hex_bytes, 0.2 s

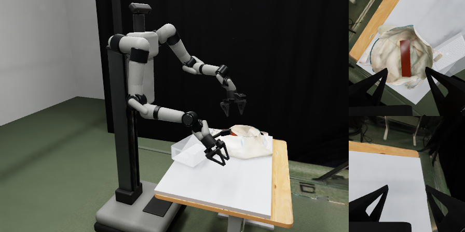R 223 589 1041, 63 65 -41, -37 -21 -90, 89. L 348 518 1460, 13 94 -33, -93 1 -36, 89. Base. Camera 726, 0 34 94, 100 0 0

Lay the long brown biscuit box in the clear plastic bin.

80080080080080080002F80080080080080080002585C7E4800
